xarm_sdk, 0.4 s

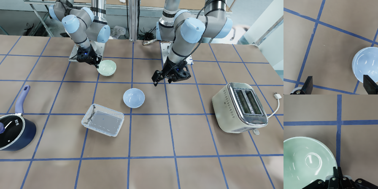R 218 -248 59, 0 16 -99, 1 -99 -16, 3. L 439 167 178, 5 -15 -99, 35 -93 16, 87. Camera 812 19 706, -50 6 -87, 2 100 6
right.set_servo_cartesian([218.2, -247.8, 58.9, -170.9, 0.0, 0.6])
right.set_gripper_position(29)
left.set_servo_cartesian([438.6, 167.2, 178.1, 170.9, 0.2, 20.4])
left.set_gripper_position(846)

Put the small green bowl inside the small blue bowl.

right.set_servo_cartesian([219.5, -246.7, 85.5, -170.9, 0.0, 0.6])
right.set_gripper_position(0)
left.set_servo_cartesian([438.6, 167.3, 177.9, 171.0, 0.2, 20.4])
left.set_gripper_position(849)
